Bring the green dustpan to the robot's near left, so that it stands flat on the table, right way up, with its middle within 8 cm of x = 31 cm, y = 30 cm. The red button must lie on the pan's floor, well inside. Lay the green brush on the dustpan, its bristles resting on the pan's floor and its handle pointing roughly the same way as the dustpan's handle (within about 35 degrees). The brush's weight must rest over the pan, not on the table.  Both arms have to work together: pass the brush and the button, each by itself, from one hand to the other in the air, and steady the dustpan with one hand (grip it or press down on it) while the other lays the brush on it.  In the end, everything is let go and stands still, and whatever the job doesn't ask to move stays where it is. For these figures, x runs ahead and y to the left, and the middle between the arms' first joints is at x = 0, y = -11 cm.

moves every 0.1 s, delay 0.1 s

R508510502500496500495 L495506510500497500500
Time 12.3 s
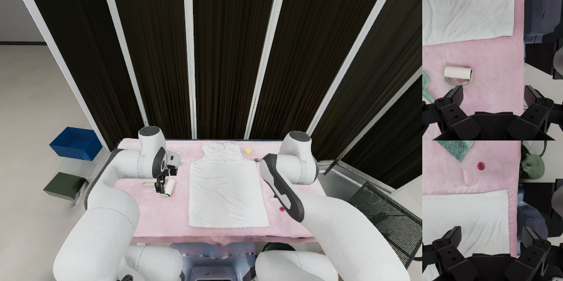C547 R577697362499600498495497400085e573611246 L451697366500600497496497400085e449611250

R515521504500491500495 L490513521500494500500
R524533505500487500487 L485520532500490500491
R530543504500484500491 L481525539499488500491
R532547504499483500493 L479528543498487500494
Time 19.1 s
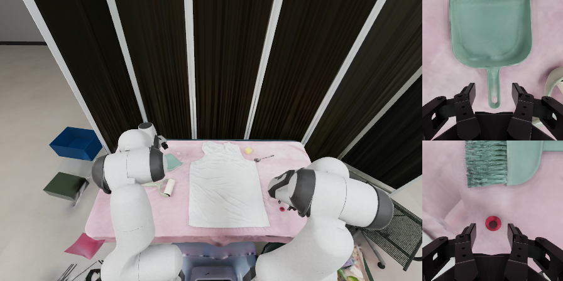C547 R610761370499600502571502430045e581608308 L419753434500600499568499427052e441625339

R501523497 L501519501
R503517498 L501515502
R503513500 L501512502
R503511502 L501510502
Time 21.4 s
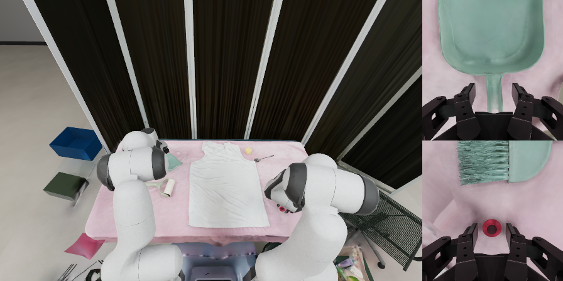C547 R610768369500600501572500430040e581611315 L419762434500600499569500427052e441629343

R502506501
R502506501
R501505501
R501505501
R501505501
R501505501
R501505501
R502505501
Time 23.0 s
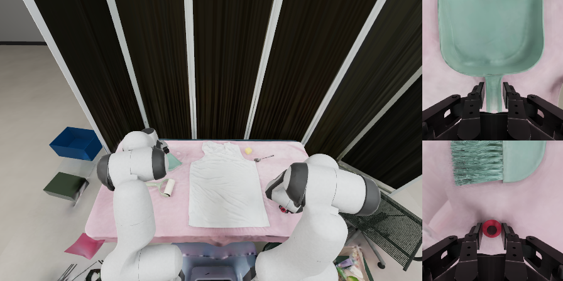C547 R611768368500600501571501429028e581611315 L419762434500600500568500427026e441629343

L500500500500500500474
L500500500500500500474
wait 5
R500500500500500500472
R500500500500500500472
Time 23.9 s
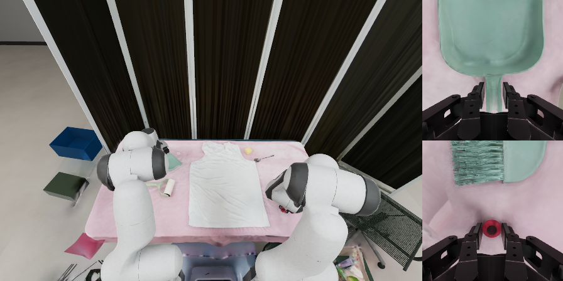C547 R611768368500600501571501429027e582611315 L419762434500600500568500427026e441629343

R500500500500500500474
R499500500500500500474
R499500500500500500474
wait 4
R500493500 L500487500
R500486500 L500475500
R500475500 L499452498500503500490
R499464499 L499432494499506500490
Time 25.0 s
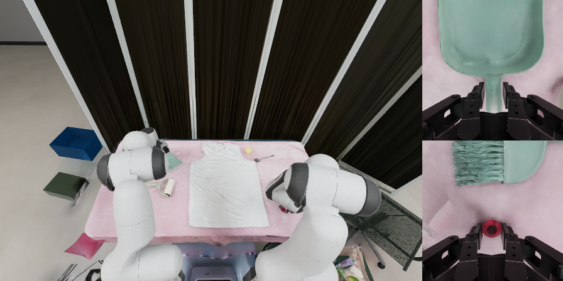C547 R612767369501600501572500431027e582610312 L419760436500600501568501427026e441627341

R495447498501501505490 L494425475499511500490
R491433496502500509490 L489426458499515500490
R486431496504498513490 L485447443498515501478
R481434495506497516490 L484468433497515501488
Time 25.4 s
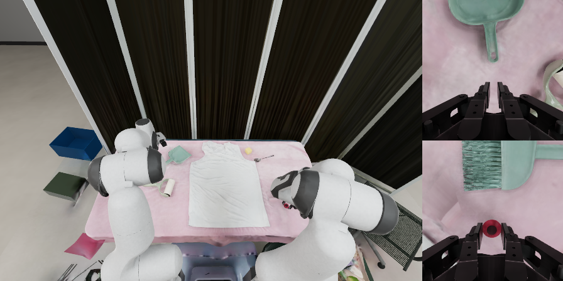C547 R613753370497600502573504431027e582607299 L417740432501600503559501419005e441620332

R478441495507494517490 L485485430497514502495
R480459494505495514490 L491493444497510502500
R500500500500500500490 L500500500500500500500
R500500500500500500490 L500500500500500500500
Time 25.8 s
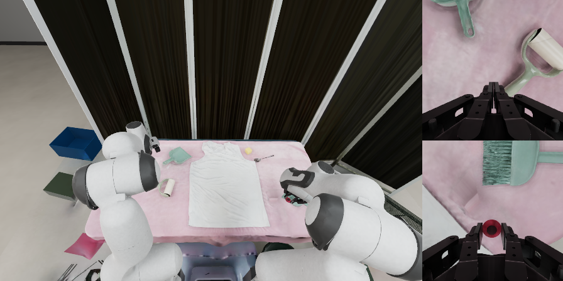C547 R611740371487599509574515435027e583604284 L413737419502600500551499414001e440614322

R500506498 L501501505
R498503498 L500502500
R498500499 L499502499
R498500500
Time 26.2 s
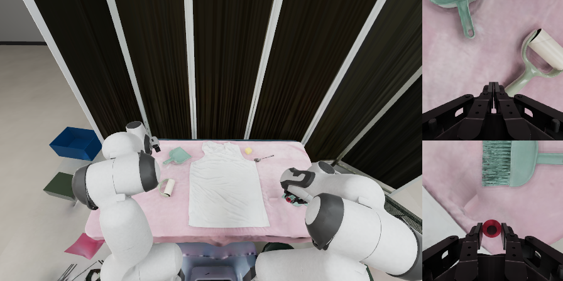C547 R612741371488599508574514435027e583604284 L414737420502600501551500414001e440614322

R498500500
R498500500 L504503506499498500514
R498500500 L510505514499496500512
R498500500 L518508525499493501533
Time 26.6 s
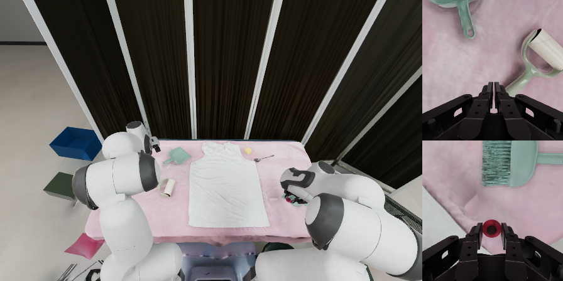C547 R612741371488599508574514435027e583604284 L414738421502600501551500414013e441614323

R498500500 L525510535499491501524
L523510532499492501522
L523511534498492501527
L522511536498491501518
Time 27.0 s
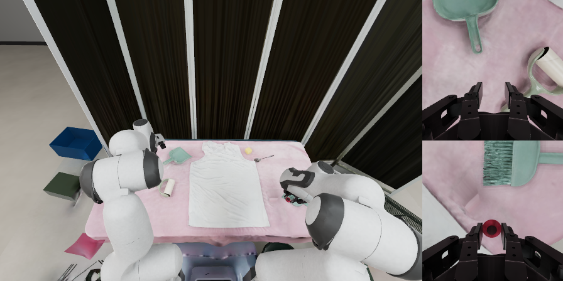C547 R611741371488599508575514435027e583604284 L421740430502600502556501417037e442617329

L517509529498491501514
L519510531497491501508
L522511533497490501500
L518509528497491501500
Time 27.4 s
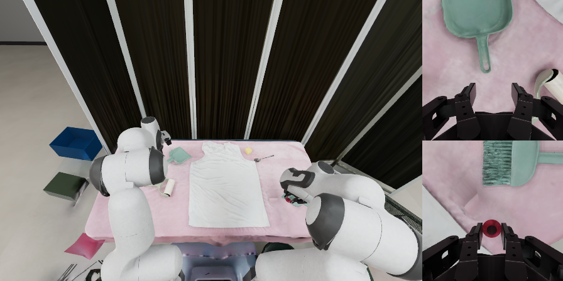C547 R611741371488599507574514435027e583604284 L427743438501600502562501421050e443622335

L519517528497492501500
L517524527497492501500
L513523521497493501500
L509527516497494501500
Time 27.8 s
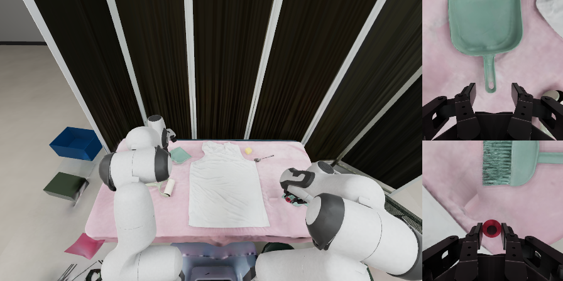C547 R611741371488599507574514434027e583604284 L432748446501600502566501425050e445628342

L506526511497496501500
L503524508498497501500
L503521507499497501500
L502516507500497501500
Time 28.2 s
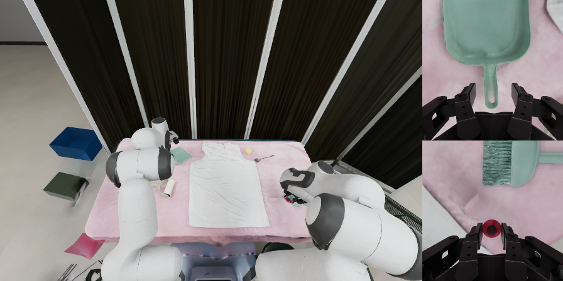C547 R611741371488599507574514434027e583604284 L433756447501600499567499425050e445633346

L503513506500497501500
L503510505500497501500
L502509505
L502509505
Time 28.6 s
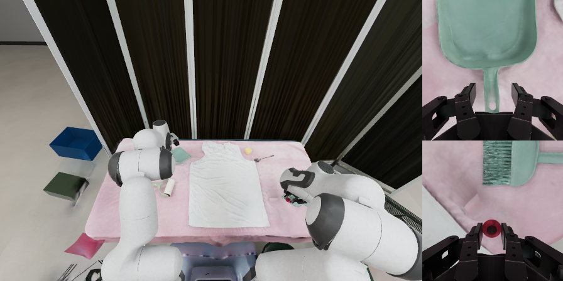C547 R611741371488599507574514434027e583604284 L433760448501600499567499426050e445635348

L502509505
L502509504
L502506504
L502503504
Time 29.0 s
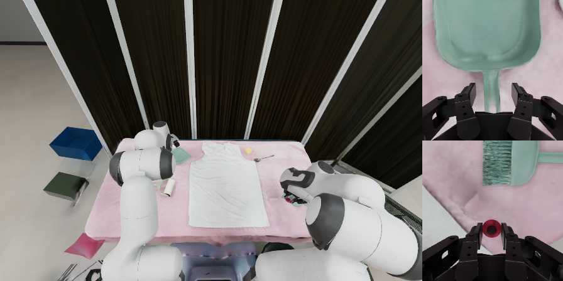C547 R611741371488599507574514434027e583604284 L433763448501600499567499426050e445637349

L502501504
L502499504
L502499504
L502500503
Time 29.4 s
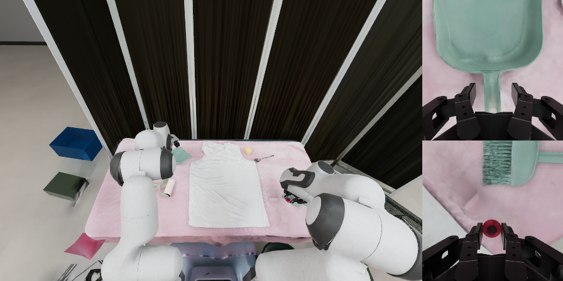C547 R611741371488599507574514434027e583604284 L434763448501600499568499426050e445637350

L501500502
hold
hold
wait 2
L501499503500499501483
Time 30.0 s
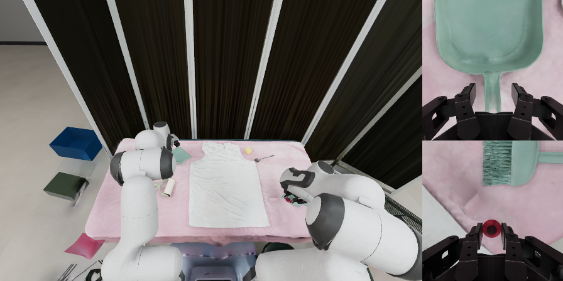C547 R611741371488599507574514434027e583604284 L434763449501600499568499427050e445637350

L502498505500499501483
L501498504500500501460
L499499502499500501463
L498500500499500500467
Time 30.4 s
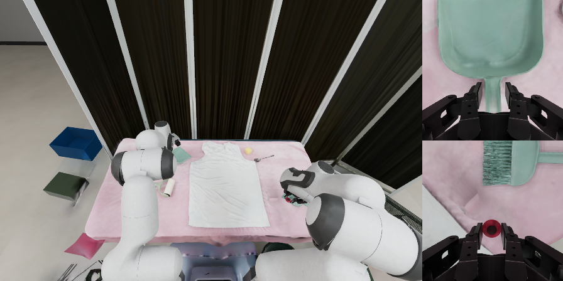C547 R611741371488599507574514434027e583604284 L435763450500600500568500427027e446638350

L497500499499500500473
L497500498499500500473
L497500498499500500473
L497500498
L497500498
L497500498
L498500498
L498500498
hold
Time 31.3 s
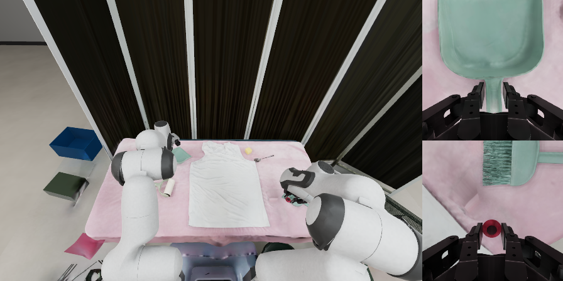C547 R611741371488599507574514434027e583604284 L434763450500600500569500427026e446638350

hold
hold
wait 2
L500494499
L500488499
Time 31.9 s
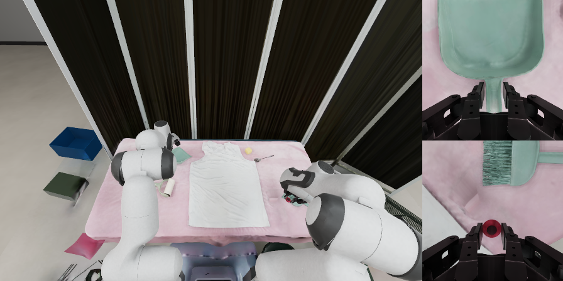C547 R611741371488599507574514434027e583604284 L434762450500600500569500428026e446638350

L501482499
L501477500
L501478499
L502482498
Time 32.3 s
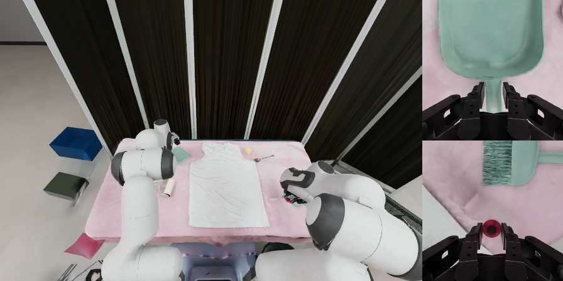C547 R611741371488599507574514434027e583604284 L434760451500600499569499428026e446637350

L502486497
L502489496
L502491496
L501491496
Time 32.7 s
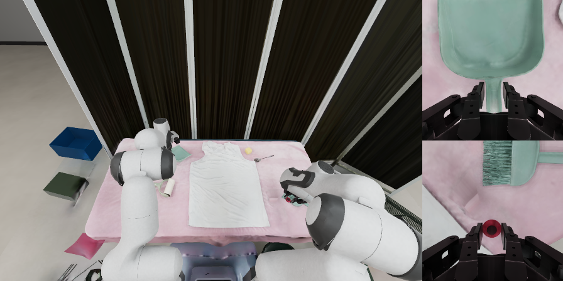C547 R611741371488599507574514435027e583604284 L434759451501600499569499428026e446636349

L501491497
L502491497
L502491497
L502491497
L502491497
L502491497
L501491496
L501493496
L500496495
L500499495
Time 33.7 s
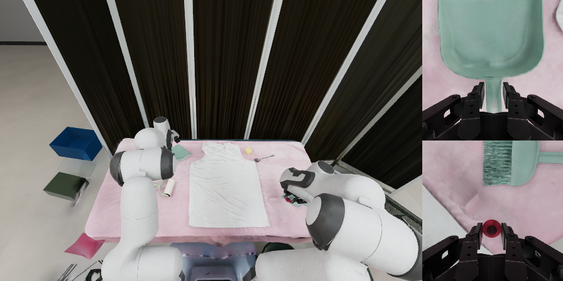C547 R611741371488599507574514435027e583604284 L434756451501600500569499427026e446636349

L500500495
L500501495
L500500495
L500500495
L500500496
L500500496
L500500496
L500500496
L500500496
L500500496
L499499497
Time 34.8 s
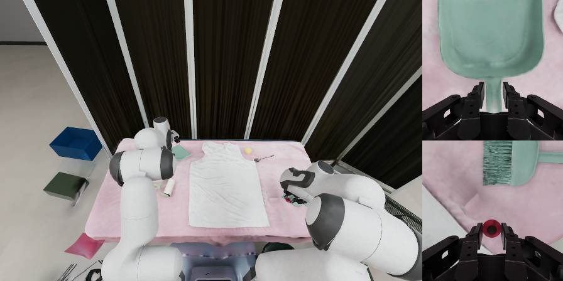C547 R611741371488599507574514435027e583604284 L435757450501600499569499427026e446635348

hold
hold
hold
hold
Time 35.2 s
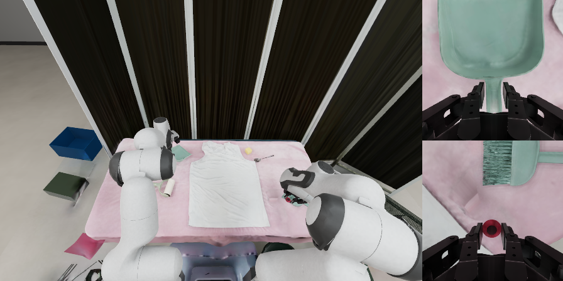C547 R611741370488599507574514435027e583604284 L434756450501600499569499427026e446634347

hold
R491496503501498503490 L499489501
R481493507503497507490 L500478501
R469488511505495512490 L498465495500501501490
R459485516507493515490 L496456487500502501490
R458484517507493515490 L494456482499503501490
R458484517507493516490 L490464470499506501490
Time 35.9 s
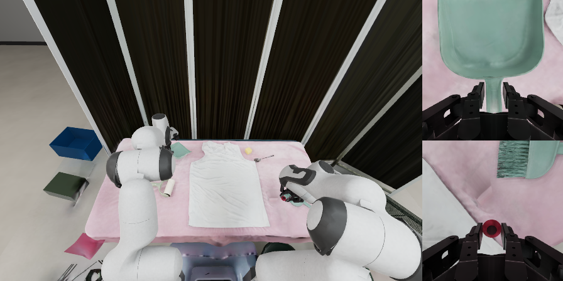C547 R601739373477597510575524438027e584604282 L434746449501600501568500426026e446629343

R458484517508492517490 L486473461498508501490
R461485516508493516490 L484482456498509501490
R461486516508493516490 L482490452498510501490
R460487515508493516490 L481495450499511501490
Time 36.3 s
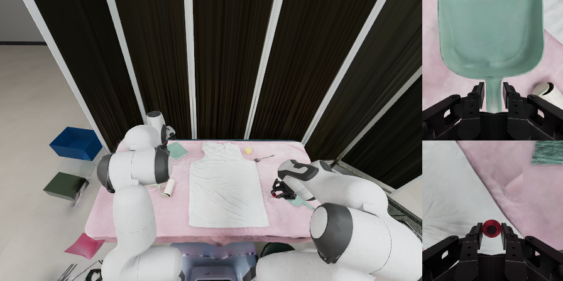C547 R589735375462591513574539445027e585604280 L430739439501600499561499421026e445622335

R460488515507493516490 L481497453500511501490
R459489515508493516490 L481498453501511501490
R459489515508493516490 L481498453502511501490
R461491514508493516490 L482497456502511501490
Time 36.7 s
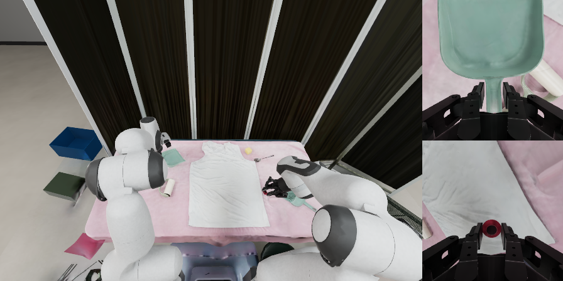C547 R576732377447584515570553452027e586604280 L425739425501600498553498415026e444616326

R461491514508493516490 L481496455502511502490
R461493514508493515490 L481495455502511502490
R463495514507494514490 L482495457502511502490
R463496515507494514490 L481495457502511501490
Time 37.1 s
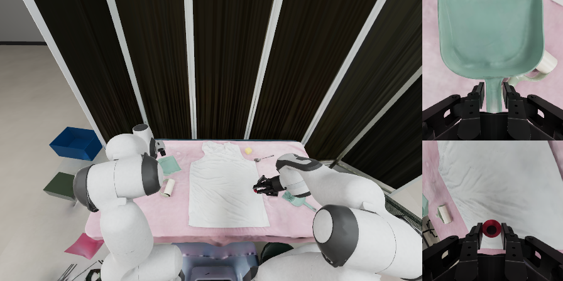C547 R563728378433573516563567461027e586604282 L420739412501600498543498410026e443611317

R462497516507494514490 L480495456502511501490
R464498516507494514490 L480495458502511502490
R464499517507494514490 L480495458502511502490
R464500517507494514490 L480495457502511502490
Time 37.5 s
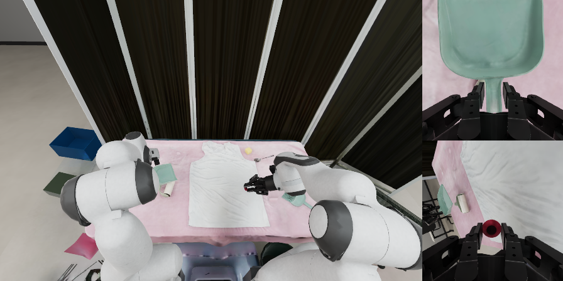C547 R550726379421560515554578469027e584604286 L415739398501600498534498406026e443607308

R466501518507495513490 L481495459502511502490
R465502518507495512490 L480494459502511502490
R464502519508495512490 L480494458502511502490
R464502518508495512490 L480494460502511502490
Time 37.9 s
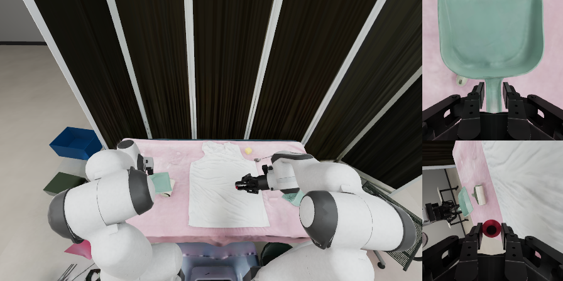C547 R537723380412546513543587476027e581605293 L411739385501600498523498403026e443605299

R463503518508494512490 L479494460502511502490
R462504518508494512490 L478494459502511502490
R462505519508495512490 L479494461503511502490
R460506519508495512490 L479501462503510502490
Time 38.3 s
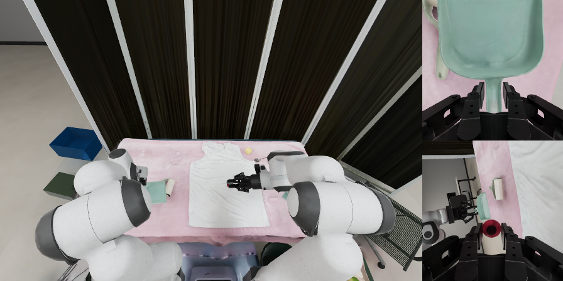C547 R526720381406531509530594484027e576606301 L406739372501600498513497401026e443604290

R458507519508495512490 L479508463503509502490
R461507519508495511490 L480512466502508502490
R460508519508495512490 L483523475502506502490
R461508519508495512490 L485530484501504503490
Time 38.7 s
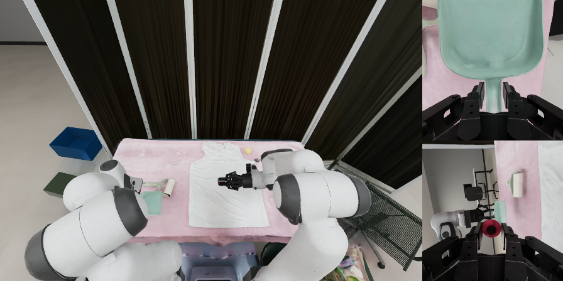C547 R513717383401517505516598490027e570609310 L402743360502600499505499400026e443604285

R463509518508495511490 L487533491501502503490
R472511517506497507490 L487529497500501503490
R476512517506498506490 L487528501
R480510516505499505490 L487525505
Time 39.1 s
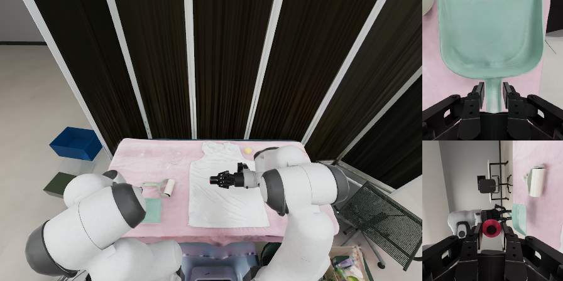C547 R504716384400506500506600495027e564613318 L402751356501600500503500400026e441604289

R482509515505499505490 L488523507
R484510514505500504490 L490521507
R488511513505500503490 L491516508
R493512513504501501490 L491513509
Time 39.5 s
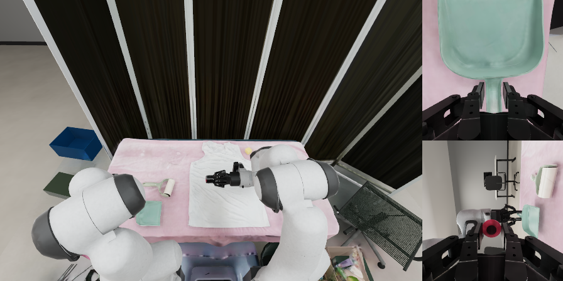C547 R499716385400500497500600497027e562615321 L401757355500600500503500400026e439605296

R496512512503502500490 L491512510
R498511512503502500490 L491511510
R498511511503502500490 L491512510
R498511511503502500490 L491513511
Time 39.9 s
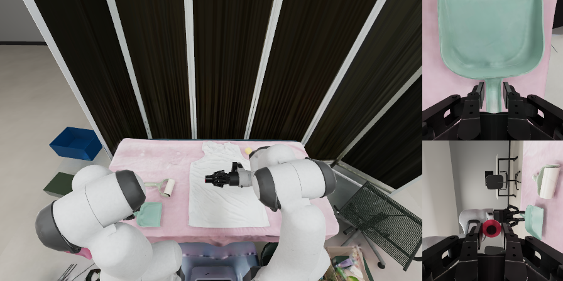C547 R499716385400500497500600497027e561616322 L401759355500600500503500400026e438606299

R498511511503502500490 L492513511
R498511511503502500490 L492510511
R498511511503502500490 L492507512
R498511511503502500490 L492505512
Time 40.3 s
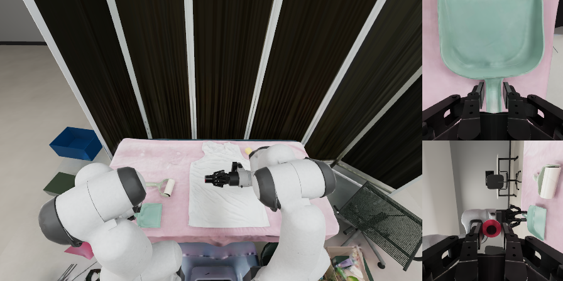C547 R499716385400500497500600498027e561616322 L401761355500600500503500400026e437606302

R498511512503503499490 L492504513
R499511510 L492504513
R498509506 L492504513
R498506504 L492504513
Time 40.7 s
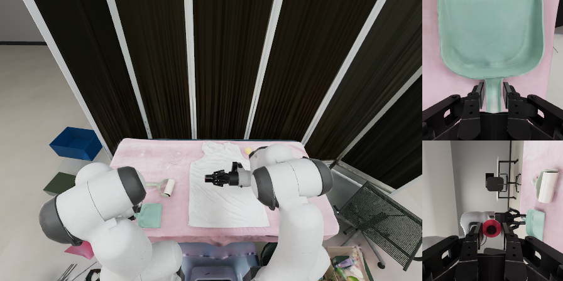C547 R499718387400500499500600499027e560617323 L401761355500600500503500400026e437606302

R498504503 L492504512
R498503503 L492504512
R498503503 L493504511
R498503502 L494503509
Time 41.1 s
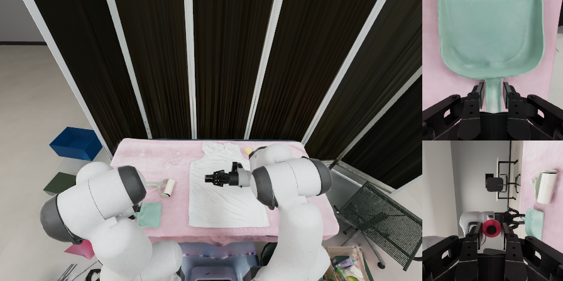C547 R499718387400500499500600500027e560617324 L400762356500600500503500400026e437607303

R499503501 L495503508
R500502501 L495502507
R501501501 L496502507
R501501501 L496502507
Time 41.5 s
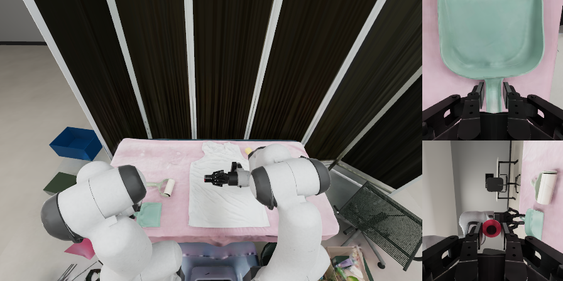C547 R498718388400500499500600500027e559618324 L400762356500600500503500400026e437607304

R501501501 L496502507
R501501501 L496502507
R501501501 L496502507
R501501501 L496502506
L496502504
L497502502
hold
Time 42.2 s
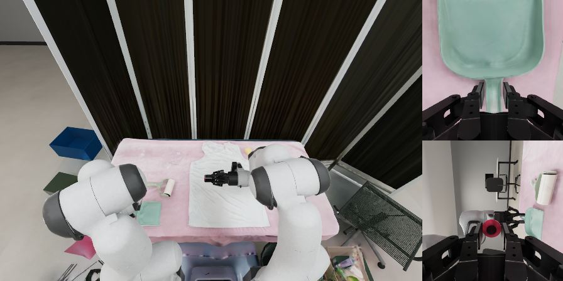C547 R498718388400500499500600500027e559618324 L399762358499600500503500400026e437607305

hold
hold
hold
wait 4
L500500500500500500520
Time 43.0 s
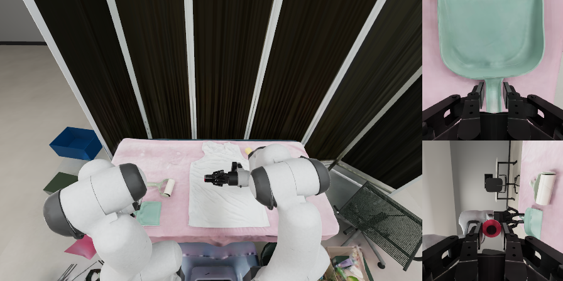C547 R498719388400500499500600500027e559618324 L399762358499600500503500400026e437607306

L500500500500500500520
L500500500500500500520
L500500499500500500512
hold
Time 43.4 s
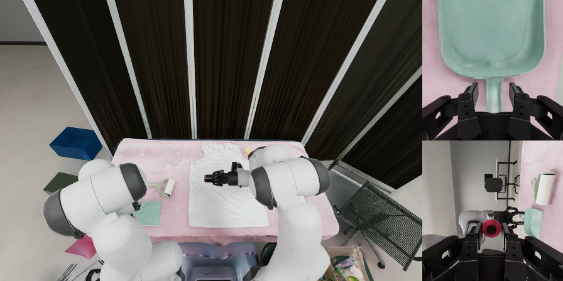C547 R498719388400500499500600500027e559618324 L399762358499600500503500400046e437607306

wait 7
L501489499
L501479499
L502461499500500497500
L503444499500499494500
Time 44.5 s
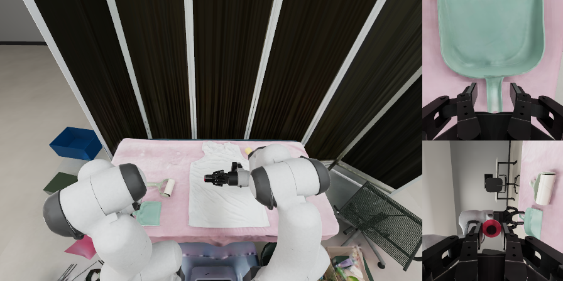C547 R498719388400500499500600500027e559618324 L399761358499600500502500400046e438607302

L511433502500499486500
L518428504501499480500
L530438507502500477500
L540451510503500476500
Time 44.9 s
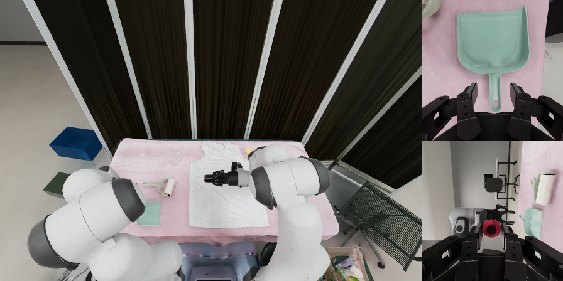C547 R498719388400500499500600500027e559618324 L401743360515599499504499400046e440604289

L540467510502501479500
L544478511501501479500
L546484512500501479500
L541487511500501481500
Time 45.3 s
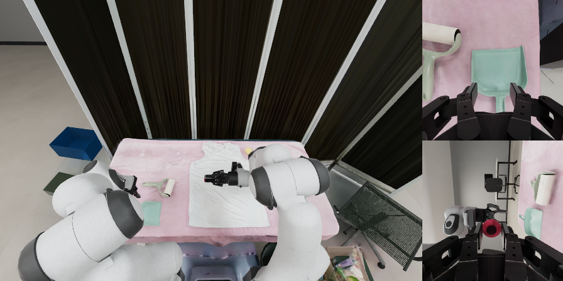C547 R498719388400500499500600500027e559618324 L413736363536593502504501400046e441604282

L541488513499501481500
L542489514499501479500
L537491513499501481500
L538492514499501481500
